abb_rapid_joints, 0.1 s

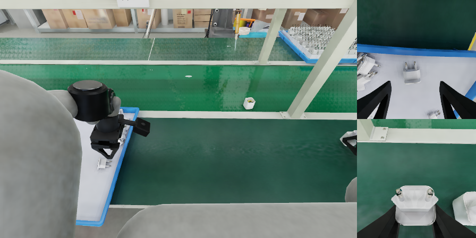R joints 31 47 50 -111 35 41 -35, 431 -543 38, 78 1 -62, 0 -100 -1, 35. L joints -46 79 -61 -139 -21 54 -81, 364 259 103, -13 14 -98, -99 -7 12, 58. Torso joints 570. Base. Camera 64 59 539, 69 0 -72, -1 -100 -1
T_ROB_R: MoveAbsJ [31.3,47.3,49.9,-110.9,35.2,41.1,-35.0], vmax, fine, tool0;
T_ROB_R: g_MoveTo 34.9;
T_ROB_L: MoveAbsJ [-45.7,78.6,-60.9,-138.9,-21.3,54.3,-81.2], vmax, fine, tool0;
T_ROB_L: g_MoveTo 57.7;
Set_torso [570.0];
Set_base [0.0,0.0,0.0];

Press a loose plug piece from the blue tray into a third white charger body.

T_ROB_R: MoveAbsJ [31.2,46.9,48.5,-109.7,34.5,39.0,-34.9], vmax, fine, tool0;
T_ROB_R: g_MoveTo 0.0;
T_ROB_L: MoveAbsJ [-47.5,78.2,-68.5,-138.1,-27.4,60.6,-77.4], vmax, fine, tool0;
T_ROB_L: g_MoveTo 58.8;
